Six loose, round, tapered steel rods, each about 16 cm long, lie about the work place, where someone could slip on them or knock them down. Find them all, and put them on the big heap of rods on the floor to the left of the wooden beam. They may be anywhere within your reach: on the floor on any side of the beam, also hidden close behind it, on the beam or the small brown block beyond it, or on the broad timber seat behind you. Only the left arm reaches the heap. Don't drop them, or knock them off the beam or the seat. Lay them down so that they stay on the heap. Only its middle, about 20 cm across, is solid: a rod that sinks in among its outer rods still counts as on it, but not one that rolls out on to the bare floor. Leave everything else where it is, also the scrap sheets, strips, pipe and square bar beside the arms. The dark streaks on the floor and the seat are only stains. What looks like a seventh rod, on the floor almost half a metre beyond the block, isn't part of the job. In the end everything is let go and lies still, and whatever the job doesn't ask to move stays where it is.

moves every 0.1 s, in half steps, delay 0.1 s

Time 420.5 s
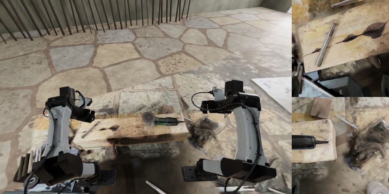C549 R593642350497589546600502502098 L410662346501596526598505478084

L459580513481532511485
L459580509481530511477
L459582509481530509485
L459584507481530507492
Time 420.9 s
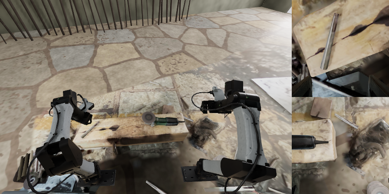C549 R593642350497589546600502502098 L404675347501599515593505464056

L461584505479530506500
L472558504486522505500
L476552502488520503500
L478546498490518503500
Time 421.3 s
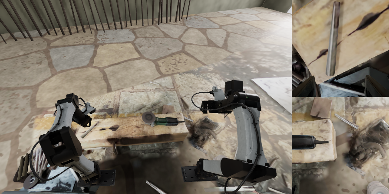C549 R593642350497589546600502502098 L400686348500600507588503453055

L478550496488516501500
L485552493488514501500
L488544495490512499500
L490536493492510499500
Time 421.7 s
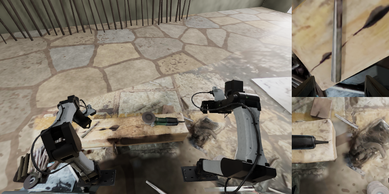C549 R593642350497589546600502502098 L398693349499600503585502447055

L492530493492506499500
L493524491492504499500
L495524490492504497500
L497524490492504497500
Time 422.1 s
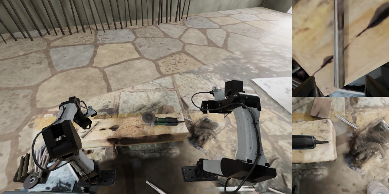C549 R593642350497589546600502502098 L397696350499600502583502445055

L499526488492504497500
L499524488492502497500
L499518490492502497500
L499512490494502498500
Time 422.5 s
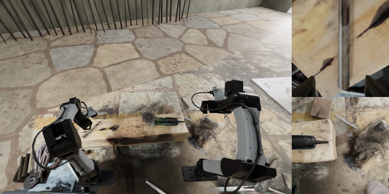C549 R593642350497589546600502502098 L396699349499600501583502444055

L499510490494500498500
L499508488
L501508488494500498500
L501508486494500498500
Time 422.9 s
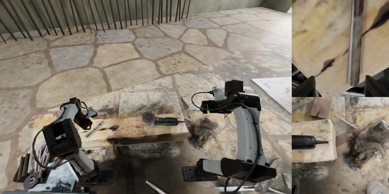C549 R593642350497589546600502502098 L396699350499600502582502443055

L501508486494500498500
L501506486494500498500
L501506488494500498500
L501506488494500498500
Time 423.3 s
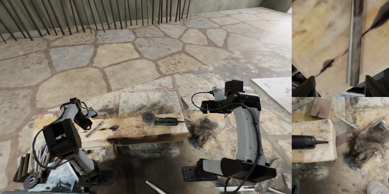C549 R593642350497589546600502502098 L396699349499600501582502443055

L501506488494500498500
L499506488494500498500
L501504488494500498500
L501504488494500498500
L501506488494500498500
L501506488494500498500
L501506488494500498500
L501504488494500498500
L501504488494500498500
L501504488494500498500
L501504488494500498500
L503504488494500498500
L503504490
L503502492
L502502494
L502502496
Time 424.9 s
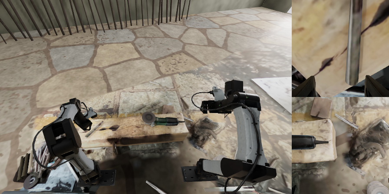C549 R593642350497589546600502502098 L396700349500600500582500443055

L502502496
L508502497
L514502499
L516502499
L520502500
L522504502
L524504504
L522504506
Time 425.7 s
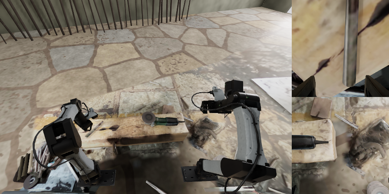C549 R593642350497589546600502502098 L398701348500600498582499443055

L522506506498498500500
L519506508
L519508508
L517512507
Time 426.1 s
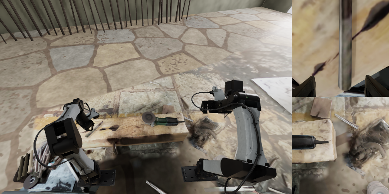C549 R593642350497589546600502502098 L400701348500600497582498443055

L515512507
L515514509
L513516509
L513514509
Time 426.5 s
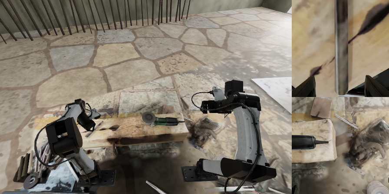C549 R593642350497589546600502502098 L402703348500600497582498443055

L511516509
L511518511
L509516511
L509518511
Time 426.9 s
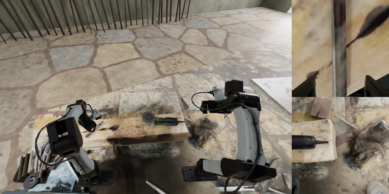C549 R593642350497589546600502502098 L402706348501600496582497443055

L509516511
L509516511
L507516509
L507518511
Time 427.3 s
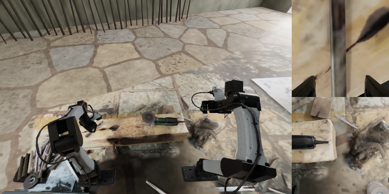C549 R593642350497589546600502502098 L403708348500600497582498443055

L507516509
L505518508
L505518508
L507516511
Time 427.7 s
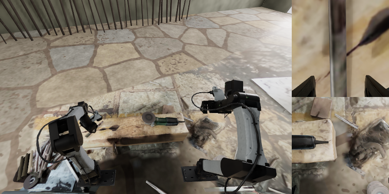C549 R593642350497589546600502502098 L403710348500600496582498443055

L505518510502500500490
L505518510502500502490
L507518509502500500494
L508518507502500500492
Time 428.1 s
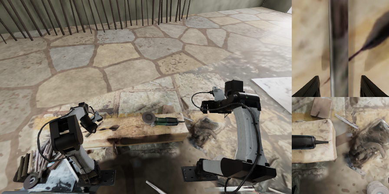C549 R593642350497589546600502502098 L403713348500600496582497443046

L508518507504500500492
L508516507
L508516507
L508520507
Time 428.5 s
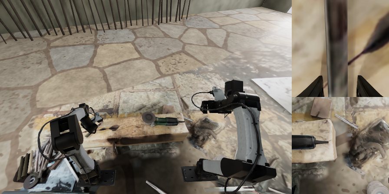C549 R593642350497589546600502502098 L403715348500600496582498443038

L500500500500500500500
hold
L502498500
L504496504
L504494504
L504494504
L504490506
L504490506
L504490506
L504490506502500500462
L504490506502502500462
L504490506502500500481
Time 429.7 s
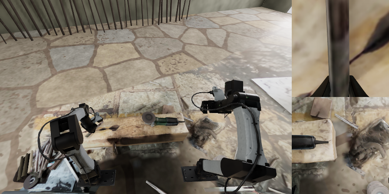C549 R593642350497589546600502502098 L403715348500600496582498443020

L504490506502500500481
L504490506502500500481
R512512497496504502500 L502470506
R527524492494510506500 L502450506
R543542487489512507500 L494424502502488500490
R553554484489514509500 L484404503506476502490
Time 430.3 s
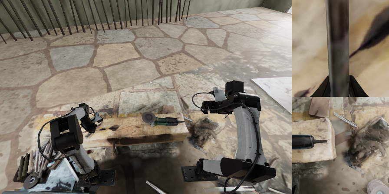C549 R596645349498590544600503497098 L403712347501600493582495444020

R555556484489510507500 L463406491510460503490
R553554484491506507500 L442414477510448503490
R551552486493504508485 L429432464508442503490
R553554486491504507485 L427446462508442503490
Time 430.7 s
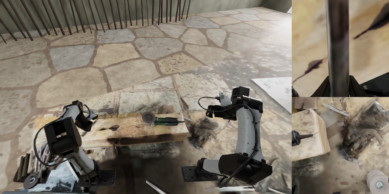C549 R607654345500593537599506486091 L395703344501600495593497463020

R553558488491504507478 L426452466508444503490
R553558488491504507485 L426452470510444505490
R553560484491504507477 L422454472512444505490
R553558484491506507485 L422458472512446507490
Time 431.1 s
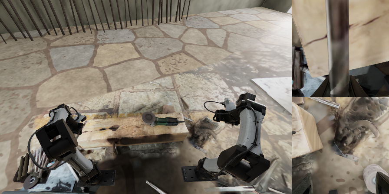C549 R617663342499595532597508479062 L382701337503600495599497490020

R554558482491506507492 L422466470510446505490
R552558482491506507500 L422472472510446505490
R552560480491506507500 L422484472508448505490
R552560478491506507500 L422496470508448503490
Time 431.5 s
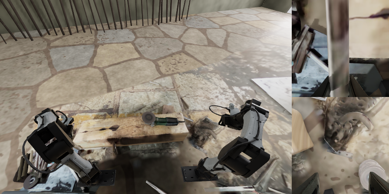C549 R627672338499596526595509472055 L370699329502600497598499518020

R554562478492506505500 L424504470506450502490
R554562476492506505500 L420506472508450505490
R554562474492506505500 L416506475510450507490
R556562472490506503500 L413508477509450509490
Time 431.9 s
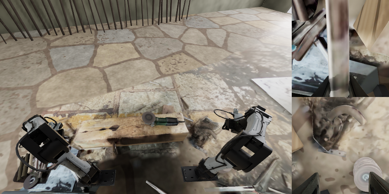C549 R636682335498597523593510465055 L359703321505600496591498542020

R554564470490506503500 L413512477509450509490
R555564468488506503500 L413514477507452509490
R555566466488508503500 L414516475507452509490
R555566466488508503500 L414516473507452509490
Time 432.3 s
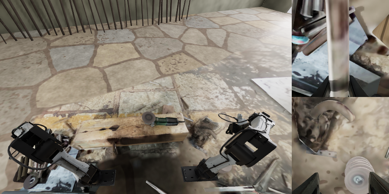C549 R646691331498598518591509459055 L348708314505600496578498563020

R553566464488508503500 L414516471507450511490
R551568464488508503500 L414518469507450511490
R549568462488508503500 L414520471507450511490
R549568462488508503500 L414522469507450511490
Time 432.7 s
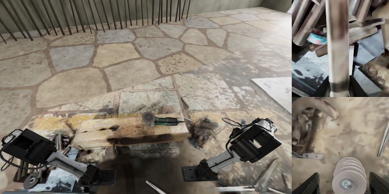C549 R655701326499599514588508452055 L338714307506600497561499579020

R549566462490508503500 L414524469507450511490
R551566464490508503500 L416524469507450511490
R553564464490508501500 L418530472507450511490
R559560466490508499500 L422536474507452511490
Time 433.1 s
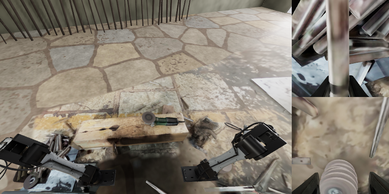C549 R662713320498600509584507446055 L327721299505600498540500592020

R559558468490508499500 L435548483507454509490
R559558468490510499500 L444554492505458508490
R540542477492506499500 L460534503505470508490
R532540478494506500500 L465524511505480510490
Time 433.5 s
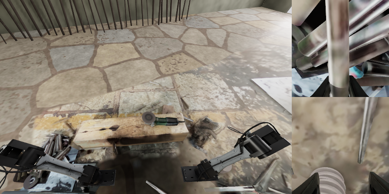C549 R671722316499600505581504441055 L323733295507600498522500598020

R528538480494504502500 L467514515507486513490
R528540480494506502500 L469514516507490513490
R522542480494506504500 L475516516505492510490
R513536483494506504500 L481516515505494508490
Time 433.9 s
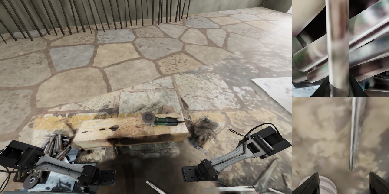C549 R675728314500600503579502439055 L320736296504600500518500598020

R511528487494504504500 L485512515504496506490
R511524489496504502500 L487508513504496506490
R507520488496504502500 L489506513504496506490
R503520490496504504500 L489502511504496506490
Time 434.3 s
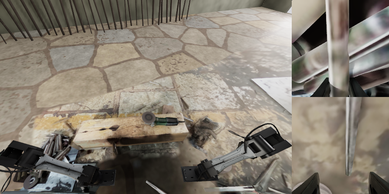C549 R677731313501600502579501439055 L320738296503600500517500599020

R499522490496504506500 L491500511504498504490
R497526490496506506500 L491500509
R497524490496506506500 L491500509504498504490
R499516492496506506500 L491500509504498504490
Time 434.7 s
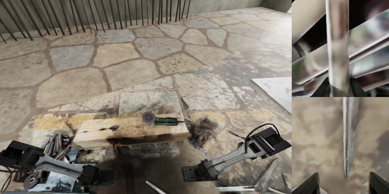C549 R677734313501600501579500438055 L320738296503600500517500599020

R497512492496504506500 L491500511
R495510492496504506500 L491500511504498504490
R495508492498502506500 L491500511
R495508492498502506500 L491500509504498504490
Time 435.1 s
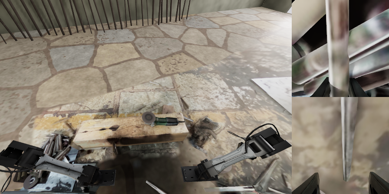C549 R677734313502600501578499438055 L320738296503600500517500599020

R493508491498502506500 L491500511504498504490
R493508491498502506500 L491500511
R493508491498502506500 L491500511504498504490
R491508491497502508500 L491500509504498504490
R491508491497502508500 L491500509504498504490
R491508491497502508500 L491500511
R491508491497502508500 L491500511504498504490
R491508491497502508500 L491500511
R491506491497502508500 L491500511504498504490
R491506491497502508500 L491500511
